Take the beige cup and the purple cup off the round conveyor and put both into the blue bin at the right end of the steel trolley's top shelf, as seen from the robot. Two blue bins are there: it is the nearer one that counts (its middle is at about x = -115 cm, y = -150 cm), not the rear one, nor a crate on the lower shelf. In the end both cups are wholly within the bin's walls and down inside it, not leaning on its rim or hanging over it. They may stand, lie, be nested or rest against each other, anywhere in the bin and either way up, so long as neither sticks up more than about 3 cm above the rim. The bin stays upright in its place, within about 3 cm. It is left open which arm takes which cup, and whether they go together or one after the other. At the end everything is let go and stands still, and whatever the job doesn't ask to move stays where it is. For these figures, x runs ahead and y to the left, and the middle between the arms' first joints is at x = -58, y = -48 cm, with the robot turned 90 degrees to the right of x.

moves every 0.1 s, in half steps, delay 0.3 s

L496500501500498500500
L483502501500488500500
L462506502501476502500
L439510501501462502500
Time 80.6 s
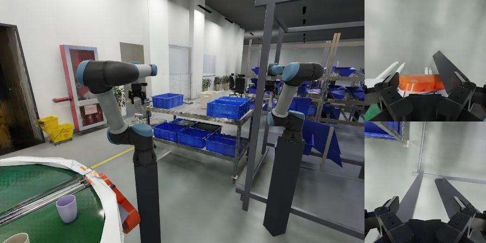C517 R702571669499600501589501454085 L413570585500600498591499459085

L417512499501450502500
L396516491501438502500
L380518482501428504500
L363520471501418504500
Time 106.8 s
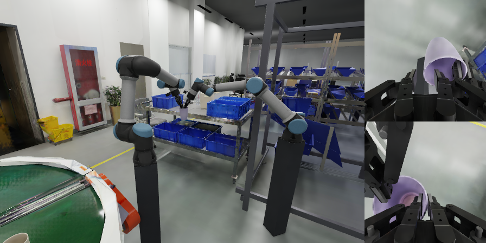C517 R502594656454588507515500599008 L498585639541591493516501599030

L498492501
L498494501
L498494501
L498496501
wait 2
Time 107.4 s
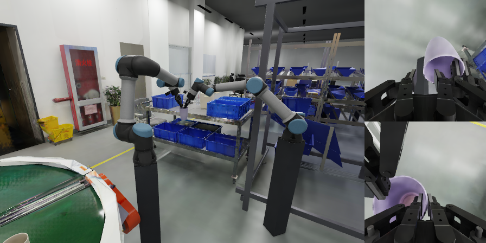C517 R502594656454589507515500599008 L498584639541591493516500599030

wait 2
R506498523500502500492
R524494584500510500492
R553486671500520500492
R590480759500530500492
R568486688500522500492
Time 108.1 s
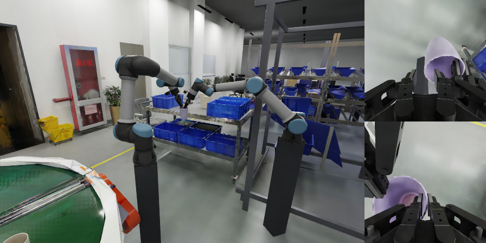C517 R503594660454589508517500599008 L497583639541591493516500599030

R600484723500526500492
R651478777500534500492
R635480745500530500492
R668480748500532500492
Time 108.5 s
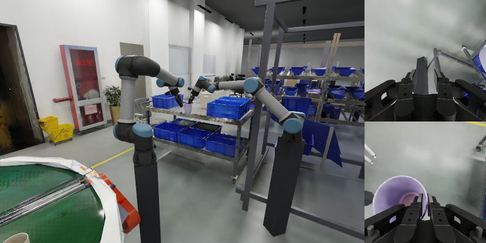C517 R516591696456589514531500595008 L497583639541591493516500599030

R724476777500538500492
R701478741500534500492
R720480718500532500492
R763478722500536500492
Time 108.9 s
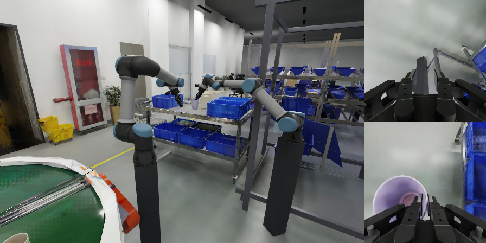C517 R550587750460589524553500585008 L497583639541591493516500599030

R732480692500532500492
R728482655500530500492
R744480641500530500492
R714484622502526501492
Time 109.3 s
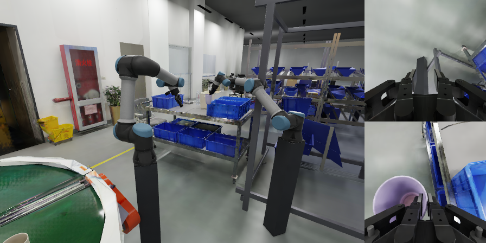C517 R594583790467589532570500571008 L497583639541591493516500599030

R677488587500520500492
R653490567500518500492
R654486565500518500492
R569494526500508500492
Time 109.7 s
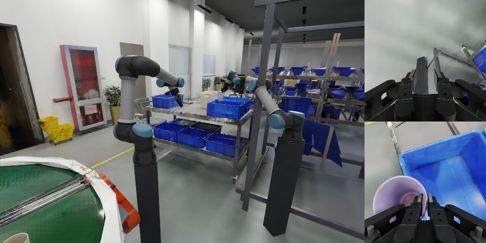C517 R626581808472588537579500561008 L497583639541591493516500599030

R519498507
hold
hold
hold
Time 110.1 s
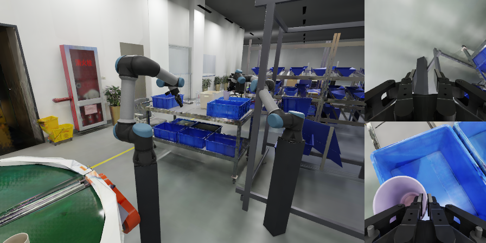C517 R645579816475589539584500555008 L497583639541591493516500599030

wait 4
R494562519
R484704556
R475834572
R480752546
R486674519
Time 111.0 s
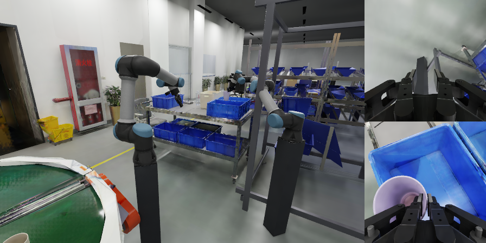C517 R645591820475588539584500555008 L497583639541591493516500599030

R493566504
R493550502
R497500497
R497500497
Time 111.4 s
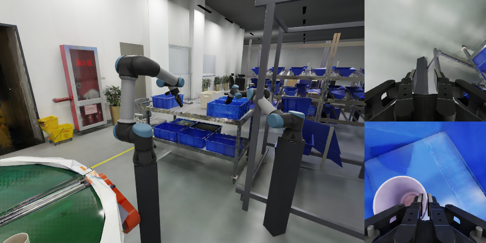C517 R643628827475589539584500555008 L497583639541591493516500599030

R497500497
hold
hold
hold
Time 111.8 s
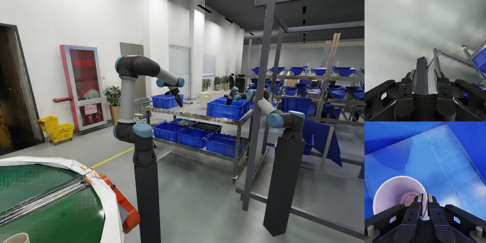C517 R643631827475589539584500555008 L497583639541591493516500599030

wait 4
R498498499500500500522
R498498499500500500522
R499496498500500500522
R501496498502500501510
R502482499
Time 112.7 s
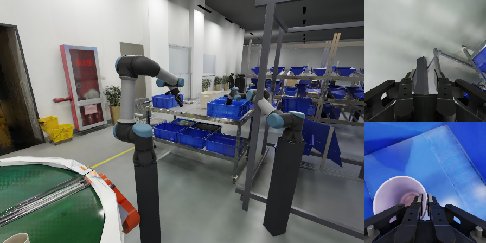C517 R642631827475589539584500555014 L497583639541591493516500599030

R504470499
R506460500
R507460498
R509460498
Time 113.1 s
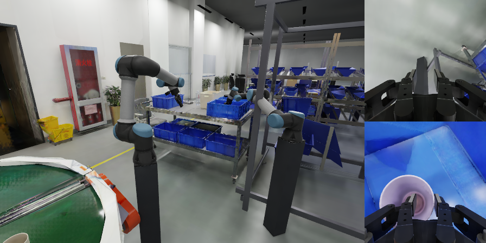C517 R642630826474589539584500555030 L497583639541591493516500599030

R508464500
R508464500
R508464500
R510458501
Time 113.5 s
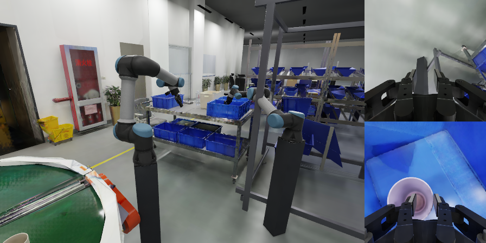C517 R642624825474588539584500555030 L497583639541591493516500599030

R510458501
R510456501
R510462501
R512464501
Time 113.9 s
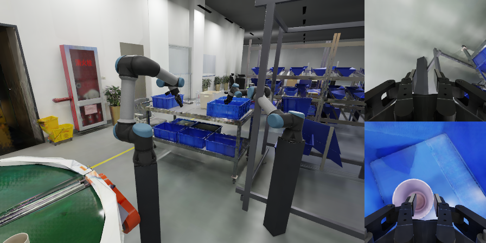C517 R642619824474589539584500555030 L497583639542591493516500599030

R512462501
R512458501
R510458501
R510456501
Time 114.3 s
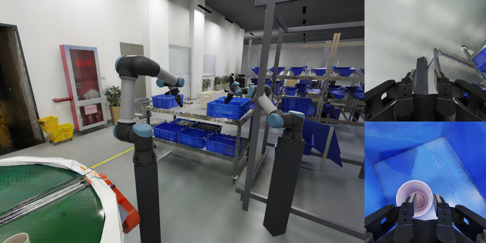C517 R643614824474589539584500555030 L497583639542591493516500599030

R510462501
R510472503
R509484505
R509488505
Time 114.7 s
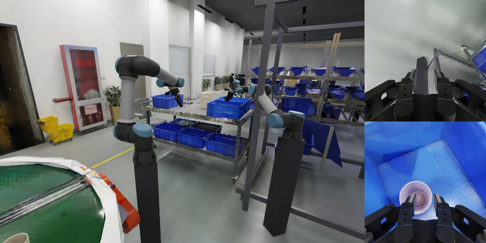C517 R643608823474589539584500555030 L497583639542591493516500599030

R509490505
R507492504
R503496503
hold
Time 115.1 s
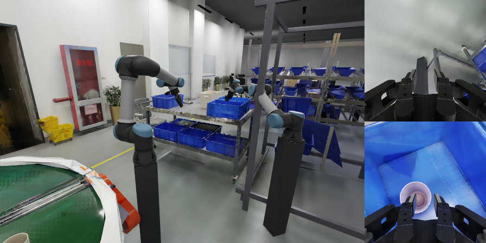C517 R644607823474588539584500555030 L497583639542591493516500599030

hold
hold
L491502504500498500500
L463504512500492500500
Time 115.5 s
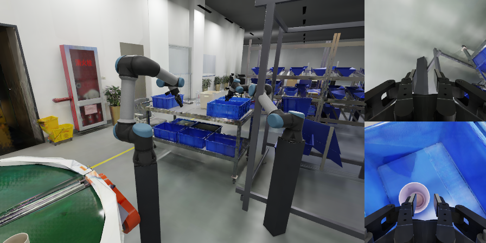C517 R644606823474588540584500555030 L497583639542591493515500599030

L420508525500484500500
L373514536500476500500
L333520539500468500500
L296524535500460500500
L265526522500456500500
L241530504498452499500
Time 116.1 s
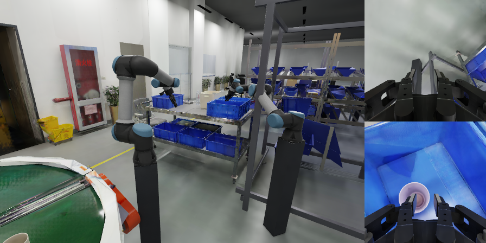C517 R644606823474588540584500555030 L477585645542591499502500600030

L223532478498448499500
L216534451500444500500
L215534422500442500500
L223534393500442500500
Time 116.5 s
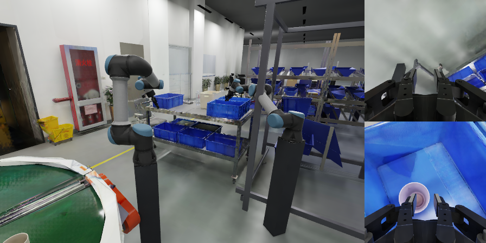C517 R644606823474588540584500555030 L431590647541591511472501596030

L236534368500442500500
L260532345500444500500
L285530330500446500500
L314528321500450500500
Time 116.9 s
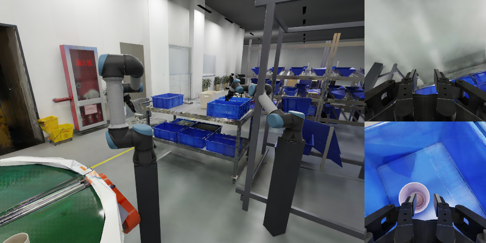C517 R644606823474588540584500555030 L379596630533591526439500579030

L345528324500452500500
L374526332500458500500
L402522349500462500500
L428518373500470500500
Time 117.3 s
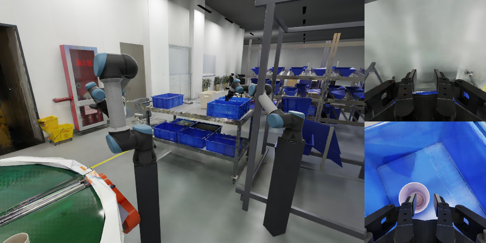C517 R644606823474588540584500555030 L343601598523591535416500554030

L454514406501478498500
L475510441501488498500
L491506474
L500504494
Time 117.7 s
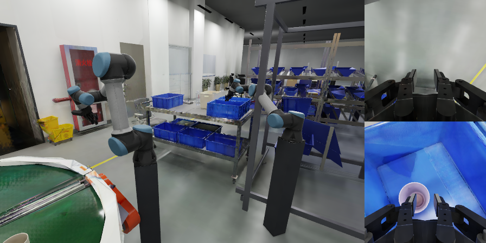C517 R644606823474588539584500555030 L328604574515591539407500536030

L502504499
L502504499
L502504499
hold
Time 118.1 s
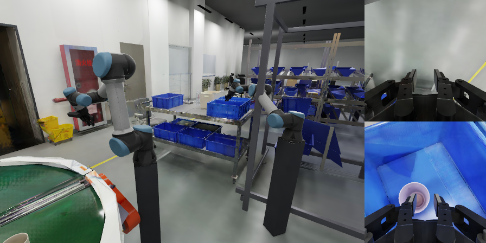C517 R644606823474588539584500555030 L326604570515591540406500534030

hold
L495502494500498500500
L479508473500492500500
L453514441500484500500
L430522405500476500500
L412528371500468500500
L404534335500462500500
L402540299500456500500
L409544268500450500500
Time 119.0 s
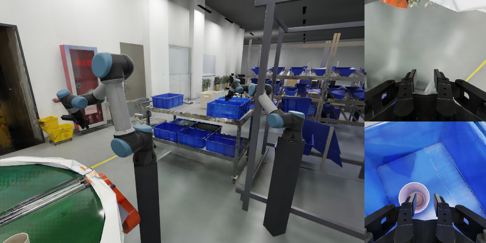C517 R644606823474588539584500555030 L316608555509591541402500521030

L425550239500446500500
L449554217500444500500
L478558200499444502500
L508560190499442502500
